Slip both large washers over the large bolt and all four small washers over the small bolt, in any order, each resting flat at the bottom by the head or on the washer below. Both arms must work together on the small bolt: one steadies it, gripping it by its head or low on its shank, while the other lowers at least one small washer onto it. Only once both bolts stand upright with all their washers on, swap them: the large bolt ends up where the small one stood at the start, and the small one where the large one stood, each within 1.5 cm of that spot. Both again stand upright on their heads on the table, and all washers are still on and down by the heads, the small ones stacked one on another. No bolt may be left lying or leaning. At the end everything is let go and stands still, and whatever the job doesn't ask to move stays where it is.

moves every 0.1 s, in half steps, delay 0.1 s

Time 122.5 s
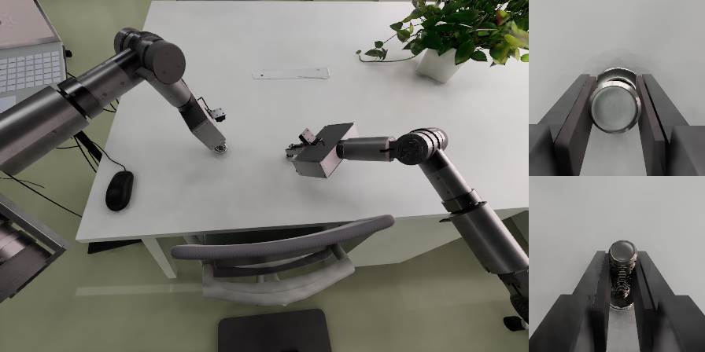C558 R524630352441565548563499577009e615601254 L477628358533593519550500414018e413564274

R500470502 L500470502
R500470502 L500470502
R500470502 L500470502
R500478502 L500478502
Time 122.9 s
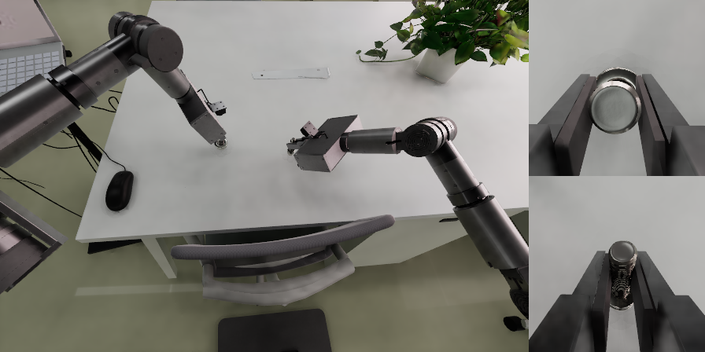C558 R524624352441565548563499577009e615600255 L478623357533593518550500413018e413562275

R500490502 L500490502
hold
hold
hold
